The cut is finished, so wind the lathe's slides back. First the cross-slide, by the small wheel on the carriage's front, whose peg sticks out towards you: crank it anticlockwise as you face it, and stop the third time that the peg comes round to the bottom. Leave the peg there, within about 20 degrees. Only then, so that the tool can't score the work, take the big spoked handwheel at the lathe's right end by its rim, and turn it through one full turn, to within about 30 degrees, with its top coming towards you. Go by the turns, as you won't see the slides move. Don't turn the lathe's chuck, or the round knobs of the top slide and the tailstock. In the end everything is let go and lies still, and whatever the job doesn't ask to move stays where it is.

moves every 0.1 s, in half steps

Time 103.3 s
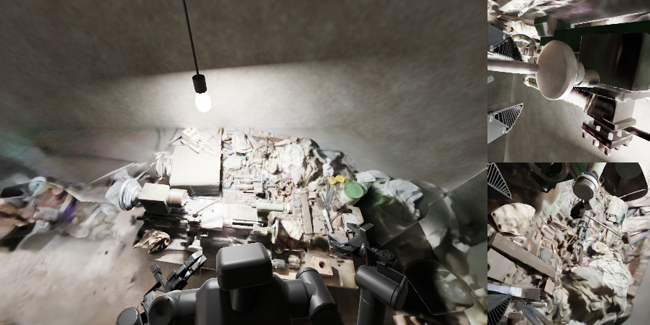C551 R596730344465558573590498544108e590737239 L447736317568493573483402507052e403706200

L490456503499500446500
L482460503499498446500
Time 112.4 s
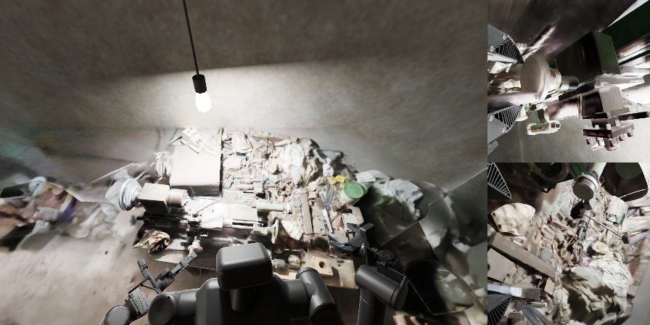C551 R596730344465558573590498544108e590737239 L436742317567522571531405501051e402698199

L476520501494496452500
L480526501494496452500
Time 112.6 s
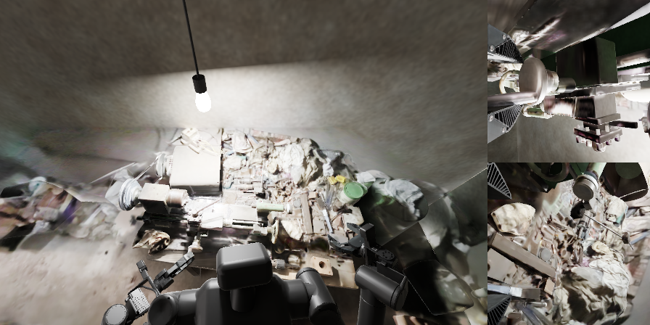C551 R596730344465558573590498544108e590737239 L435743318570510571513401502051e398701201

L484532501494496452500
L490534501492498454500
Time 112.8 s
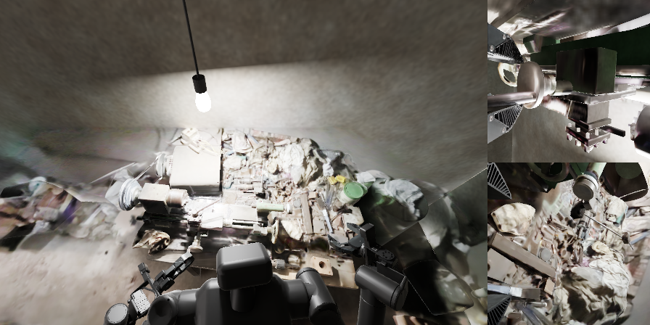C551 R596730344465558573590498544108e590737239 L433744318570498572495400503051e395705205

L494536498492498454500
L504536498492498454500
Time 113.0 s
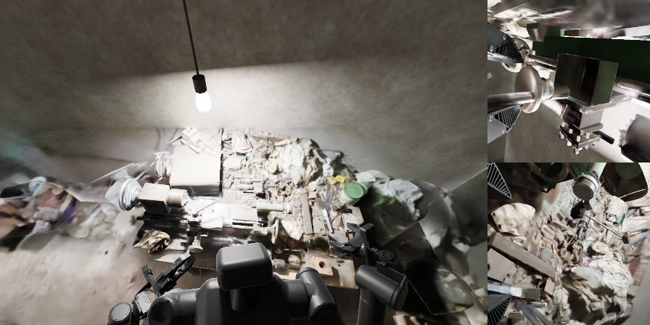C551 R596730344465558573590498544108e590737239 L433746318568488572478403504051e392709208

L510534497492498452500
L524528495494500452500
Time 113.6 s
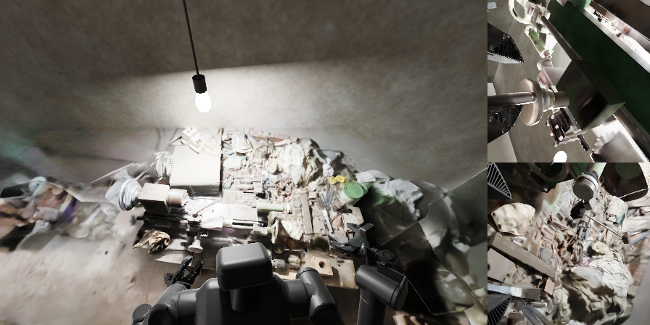C551 R596730344465558573590498544108e590737239 L439749317551459575432427507052e395723214

L532498494497504472500
L520498495497502486500
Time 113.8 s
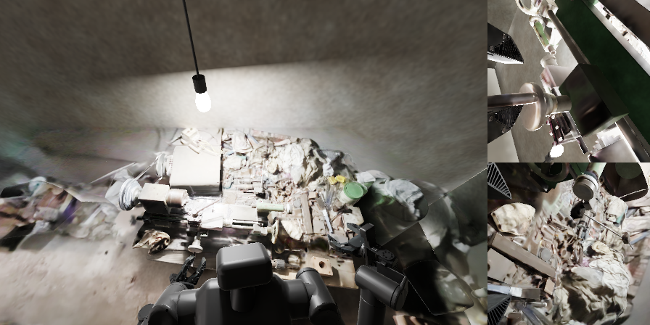C551 R596730344465558573590498544108e590737239 L441749317548456576426433508051e396725215

L512502495
L508502498
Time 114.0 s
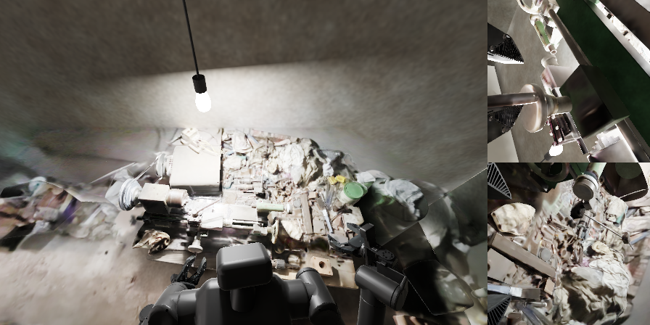C551 R596730344465558573590498544108e590737239 L442749317548455576426434508051e396726215

L506502498
L506502498
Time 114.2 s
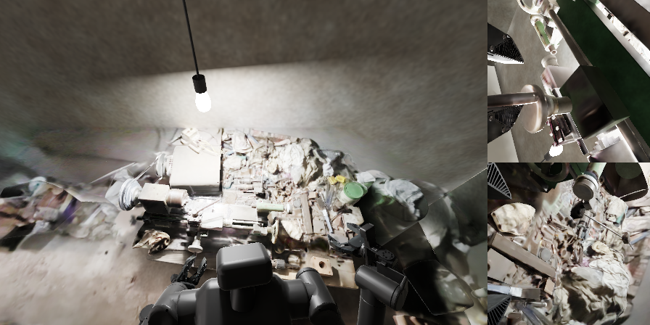C551 R596730344465558573590498544108e590737239 L442749317548455576426434508051e396726215

L504502498
L504502498
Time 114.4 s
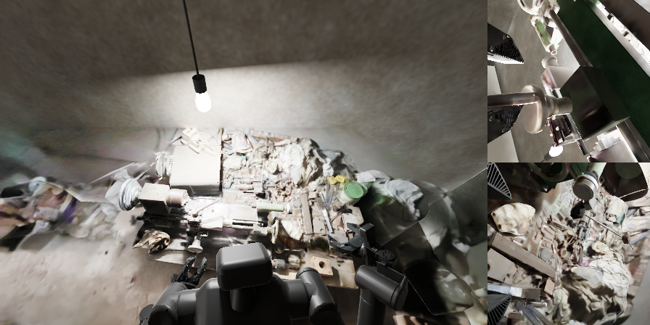C551 R596730344465558573590498544108e590737239 L442749317548456576426434508051e396726215

hold
hold
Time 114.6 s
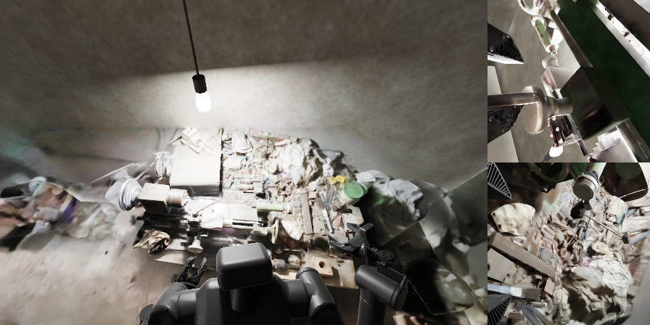C551 R596730344465558573590498544108e590737239 L442749317548456575426434508051e396726215

hold
hold
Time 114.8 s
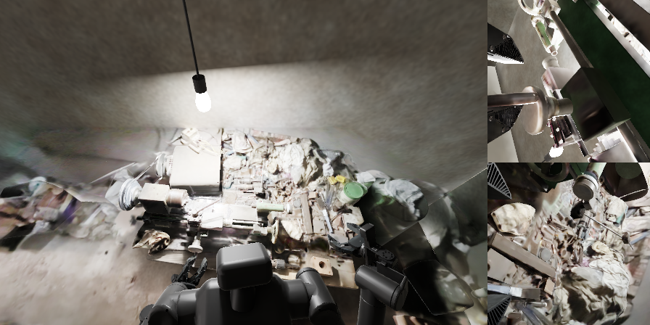C551 R596730344465558573590498544108e590737239 L442749317548456575426434509051e396726215

hold
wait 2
R490500499496500504460 L496496494
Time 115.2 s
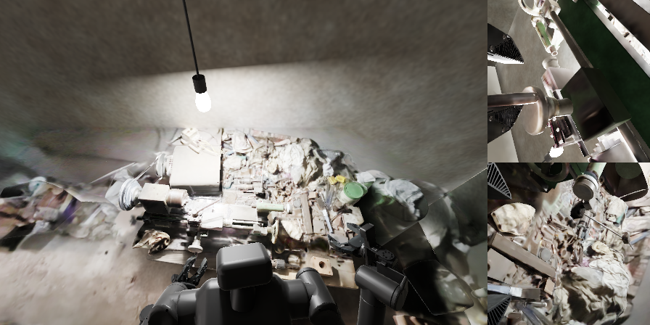C551 R596730344465558573590499544106e591737239 L442749317548456575426434509051e396725215

R482500497492500508460 L492494490
R458498496483496515460 L483492475
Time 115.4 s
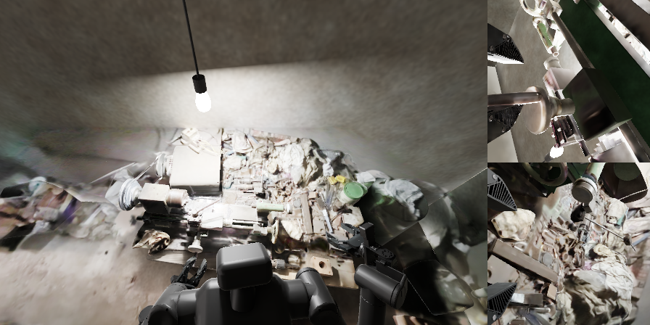C551 R593730344462560570590506544079e593736241 L442749315549456575426434509051e396724214

R440498493473496523460 L474490461
R418496494467494530475 L471496445
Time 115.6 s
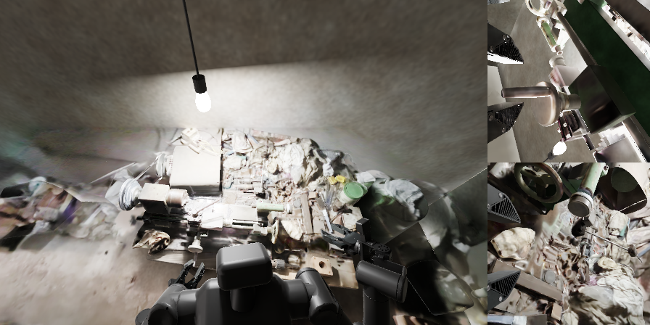C551 R586731344455562564587516546056e599732243 L440748310549455575426434509051e396722212

R413500488458498534485e602350497 L471500437
R377500480446496547494e602320495 L473506441
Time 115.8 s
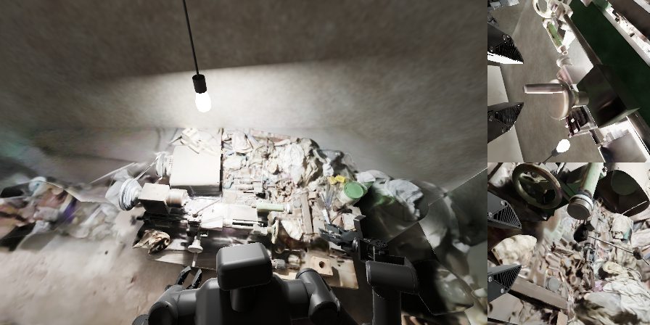C551 R583732344451563560586524545047e604725242 L438748303549455575426434509051e398719209

R340496474437494557500e600294503 L477506449
R312496473429496564500e593292523 L482504467
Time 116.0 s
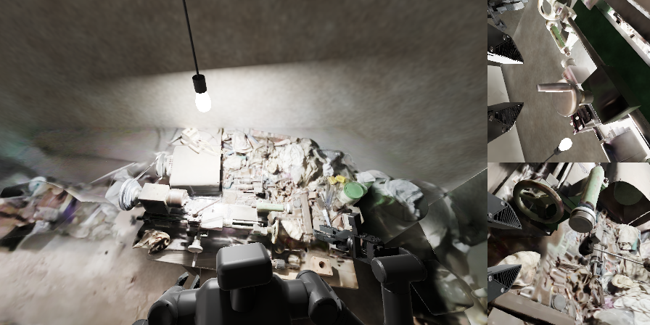C551 R574733343444564552582534546047e609715241 L436749298549456575426434509051e399717207

R299500478421498568500e585308552 L487502483e486484499
R299518490423502564500e572342576 L492498492e480486505
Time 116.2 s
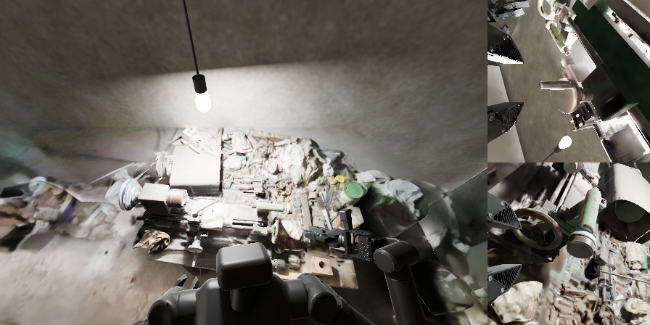C551 R560732342433561542574551544046e615703244 L435749297548456575426434509051e398716207

R310540500427506556500e557384595 L498498498
R358562503446506533500e536434586
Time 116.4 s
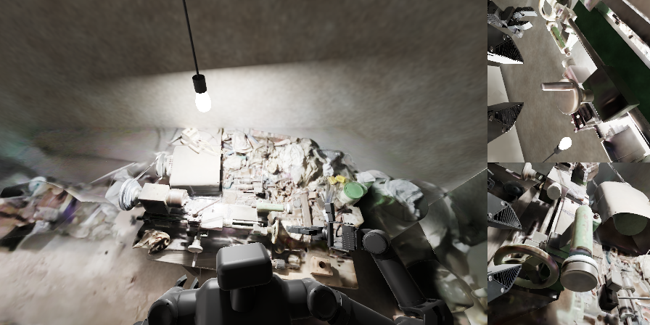C551 R542735344423556531564572528046e620693252 L435749296549456575426434509051e397715207

R422568496476498507500 L496496502
R456534504 L496496502
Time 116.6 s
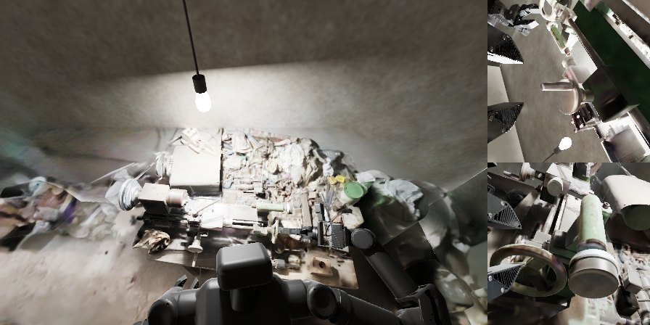C551 R535740344422556528562575524046e622692257 L435749296549456575426434509051e397715207

R468524504 L496496502
R478518505 L496498502
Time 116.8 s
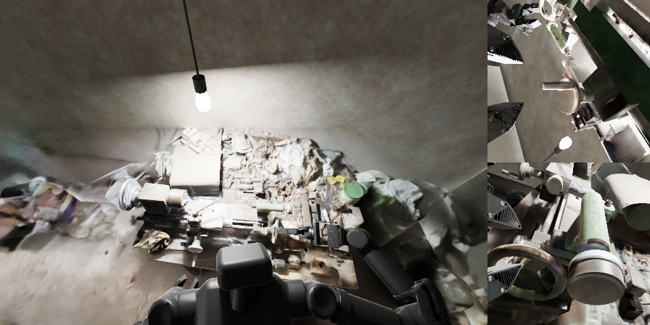C551 R533742345422556527562575524046e622691259 L435749296549456575426434509051e397715207

R480516503 Le488496507
R488510501 Le488494507
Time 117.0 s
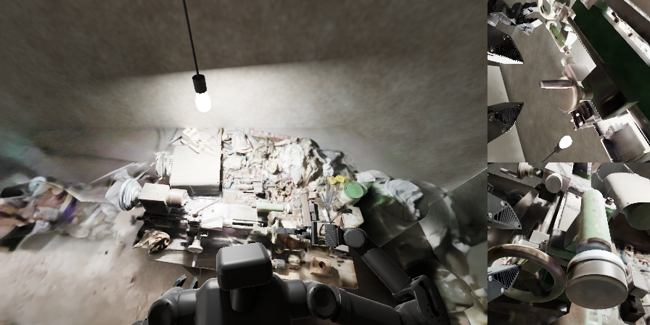C551 R531744345422556527562575524046e622691261 L434749297548456575426433509051e396715208

R494504496
hold
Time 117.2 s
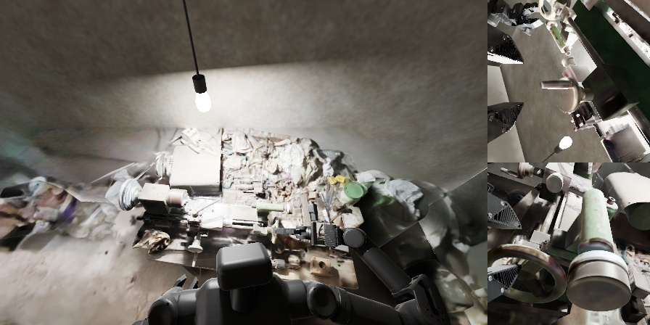C551 R531744345422556527562575524046e622691261 L435749296549456575426434509051e396714208

hold
hold
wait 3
